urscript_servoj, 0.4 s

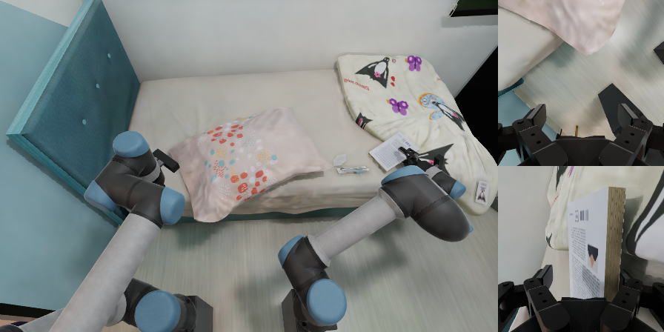R joints -247 -27 73 -145 -16 -8, 639 -802 32, 90 34 -28, -15 -37 -92, 71. L joints -204 -116 117 -90 -90 17, 334 252 302, -1 1 -100, -65 -76 0, 85. Camera -80 -32 1088, 55 -1 -83, -6 -100 -2
servoj([-4.3094, -0.4724, 1.2788, -2.5249, -0.2876, -0.1478]) # right
rq_move(42) # right
servoj([-3.5541, -2.0208, 2.0377, -1.5736, -1.5638, 0.3000]) # left
rq_move(0) # left

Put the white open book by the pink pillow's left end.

servoj([-4.3099, -0.4939, 1.2934, -2.5178, -0.2898, -0.1515]) # right
rq_move(243) # right
